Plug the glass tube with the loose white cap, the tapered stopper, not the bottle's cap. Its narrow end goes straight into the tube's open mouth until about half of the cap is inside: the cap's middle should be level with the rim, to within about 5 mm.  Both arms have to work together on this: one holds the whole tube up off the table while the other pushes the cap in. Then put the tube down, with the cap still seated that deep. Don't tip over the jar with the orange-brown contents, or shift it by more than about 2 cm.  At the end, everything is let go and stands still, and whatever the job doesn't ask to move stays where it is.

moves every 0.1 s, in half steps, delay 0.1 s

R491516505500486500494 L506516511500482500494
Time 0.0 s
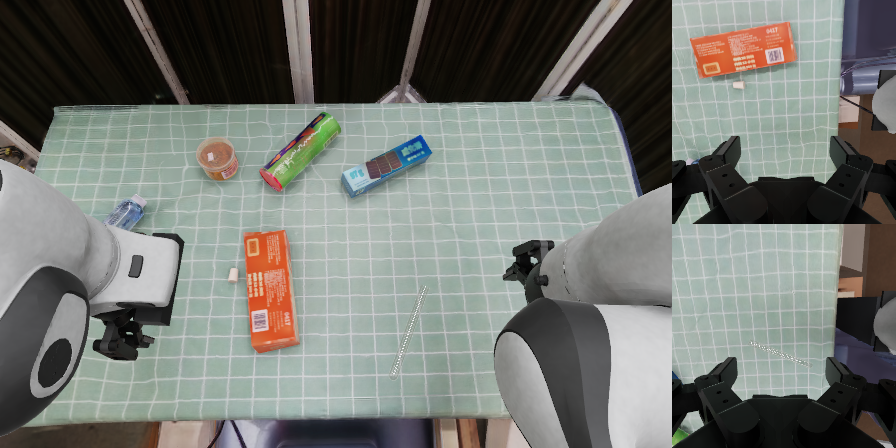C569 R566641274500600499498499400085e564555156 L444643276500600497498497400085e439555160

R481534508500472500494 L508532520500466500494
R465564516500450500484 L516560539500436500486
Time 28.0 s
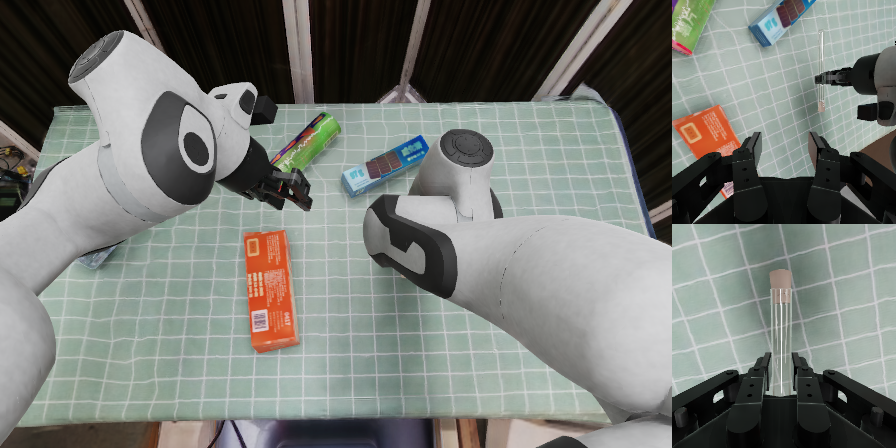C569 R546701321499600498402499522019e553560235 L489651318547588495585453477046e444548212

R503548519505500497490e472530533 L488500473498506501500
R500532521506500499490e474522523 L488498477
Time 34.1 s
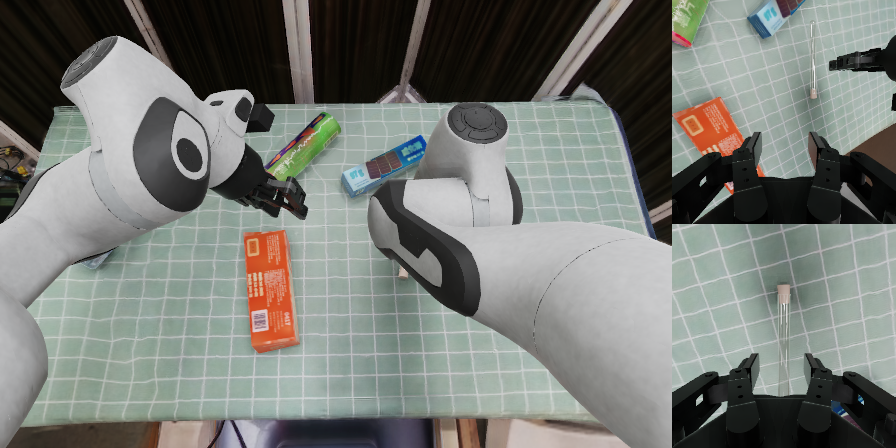C569 R547685323501600500402501522044e554555226 L488651315547588493585453475046e445548209

hold
hold
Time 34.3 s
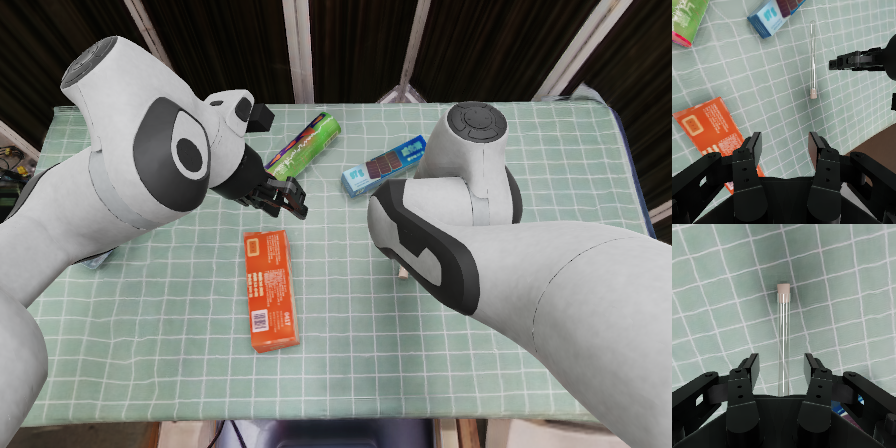C569 R547685323501600500402501522044e554555226 L488651315547588493585453475046e445548209

hold
hold
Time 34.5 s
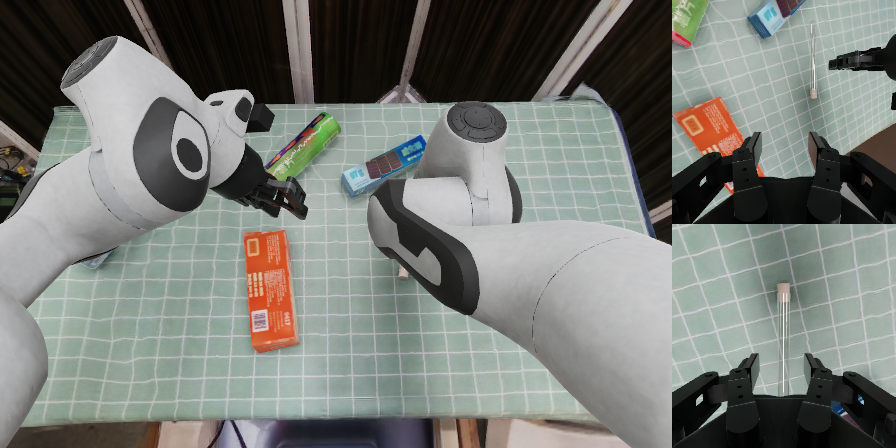C569 R547685323501600500402501522044e554555226 L488651315547588493585453475046e445548209

hold
hold
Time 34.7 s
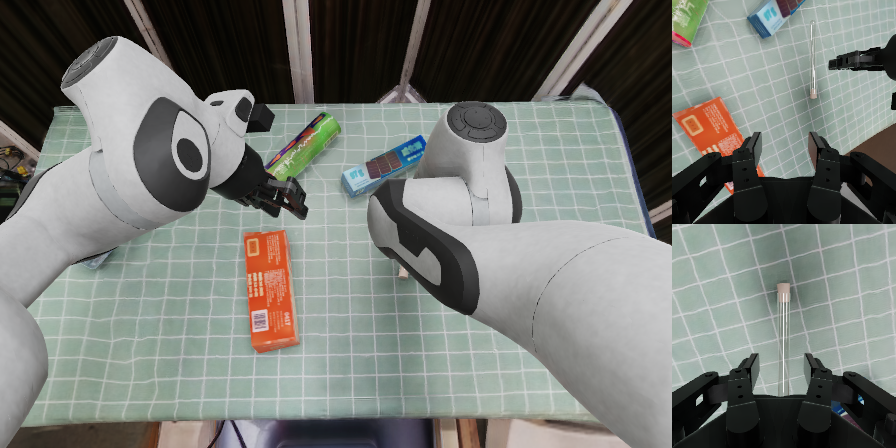C569 R547685323501600500402501522044e554555226 L488651315547588493585453475046e445548209

hold
hold
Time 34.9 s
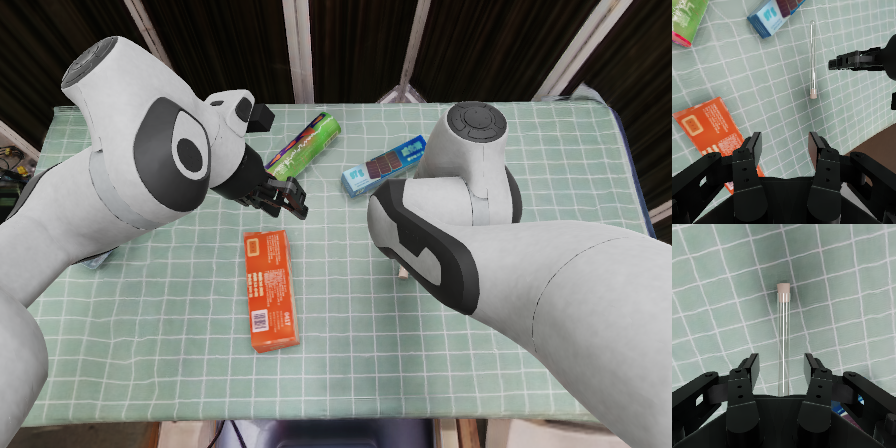C569 R547685323501600500402501522044e554555226 L488651315547588493585453475046e445548209

hold
hold
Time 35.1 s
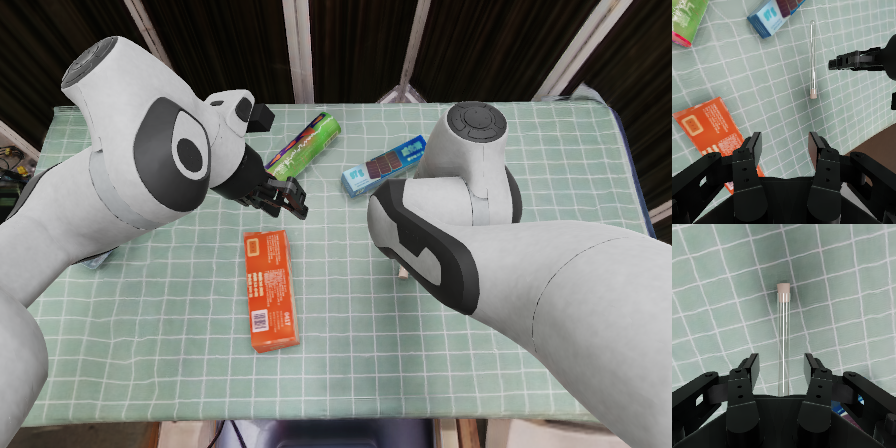C569 R547685323501600500402501522044e554555226 L488651315547588493585453475046e445548209

hold
hold
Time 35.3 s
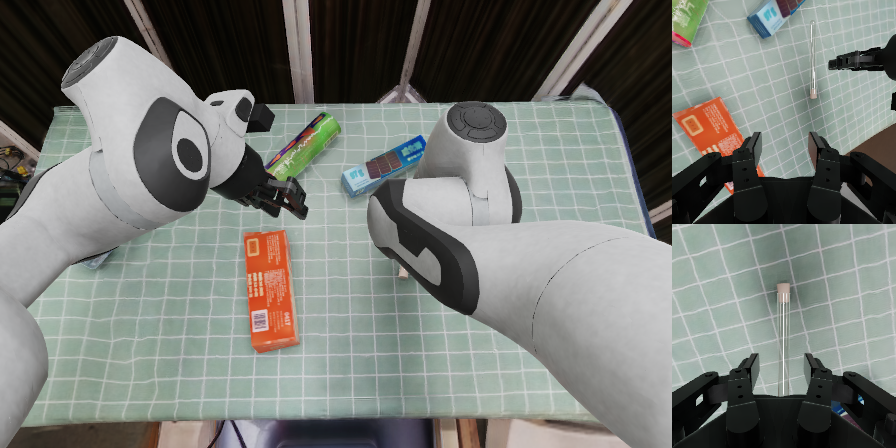C569 R547685323501600500402501522044e554555226 L488651315547588493585453475046e445548209

done
